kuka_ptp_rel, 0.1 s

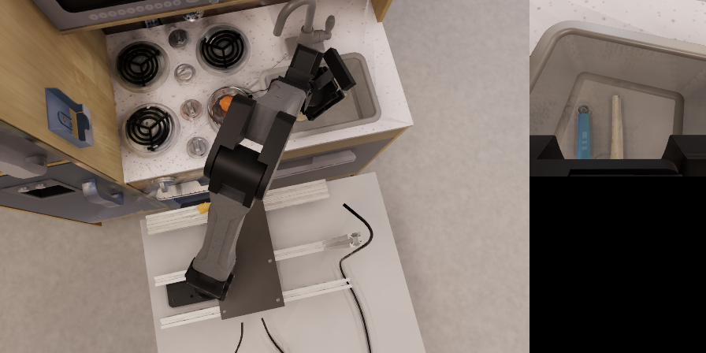R joints -35 130 78 -4 26 32, 367 -325 14, 16 -64 -75, -97 -25 0, 33. Camera 24 -116 901, 21 -4 -98, -20 -98 0

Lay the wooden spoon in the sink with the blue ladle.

PTP_REL {A1 0.00, A2 -0.07, A3 -0.05, A4 -0.01, A5 0.00, A6 0.00}
GRIP(33.7)
